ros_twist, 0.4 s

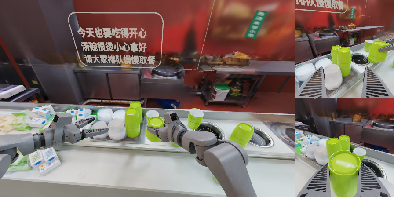R 543 -29 244, 77 38 -51, 43 -90 -1, 90. L 528 279 266, 71 -59 -38, -64 -77 0, 119. Base. Camera 59 23 734, 84 -1 -54, -1 -100 0

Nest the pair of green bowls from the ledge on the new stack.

right_twist: {linear: {x: 0.123, y: 0.155, z: 0.162}, angular: {x: 0.08, y: -0.03, z: 0.30}}
right_gripper: {position: 0.075}
left_twist: {linear: {x: 0.000, y: 0.000, z: 0.000}, angular: {x: 0.00, y: 0.00, z: 0.00}}
left_gripper: {position: 0.120}
cmd_vel: {linear: {x: 0.000, y: 0.000}, angular: {z: 0.000}}
